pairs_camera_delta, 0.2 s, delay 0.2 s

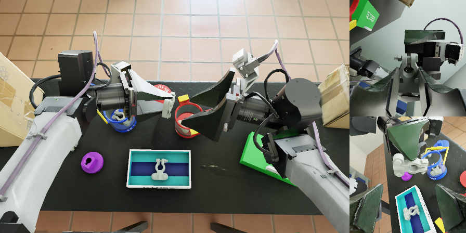R 38 -17 498, -96 -25 10, 24 -59 78, 84. L -22 -34 514, 93 -12 35, 13 -77 -62, 29. Camera 702, 0 -38 -93

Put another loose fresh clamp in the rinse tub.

R: position x=-36 y=-14 z=+6 rotation rx=+0.0 ry=+0.2 rz=+0.4 | L: grip=-29
